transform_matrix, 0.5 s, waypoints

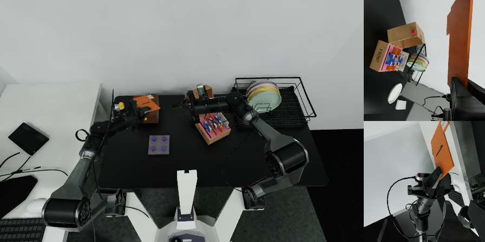R 281 19 417, 12 96 -27, -36 -21 -91, 23. L 306 136 383, 65 -67 -36, 41 -9 91, 3. Camera -167 10 1078, 51 -2 -86, -5 -100 -1
right matrix: 0.926 -0.360 0.116 0.281 -0.203 -0.214 0.955 0.019 -0.320 -0.908 -0.271 0.417; gripper: 0.023
left matrix: 0.642 0.411 0.647 0.306 0.735 -0.092 -0.672 0.136 -0.217 0.907 -0.361 0.383; gripper: 0.003

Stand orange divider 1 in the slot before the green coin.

right matrix: 0.876 -0.460 0.142 0.319 -0.236 -0.154 0.959 0.038 -0.420 -0.874 -0.244 0.423; gripper: 0.022
left matrix: 0.594 0.471 0.652 0.304 0.714 0.065 -0.697 0.125 -0.371 0.880 -0.298 0.407; gripper: 0.000
